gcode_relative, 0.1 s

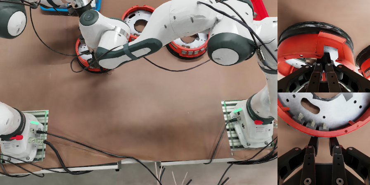R 266 141 63, -1 0 -100, 35 -94 0, 24. L 435 181 48, -44 -23 -87, 49 -87 -2, 0. Camera -249 8 1085, 34 -2 -94, -7 -100 0

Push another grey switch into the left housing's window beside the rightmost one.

T1 G91 G1 X0.0 Y0.0 Z0.0 A0.0 B0.0 C0.0 S37.0
T2 G91 G1 X0.0 Y0.0 Z0.0 A0.0 B0.0 C0.0 S0.1
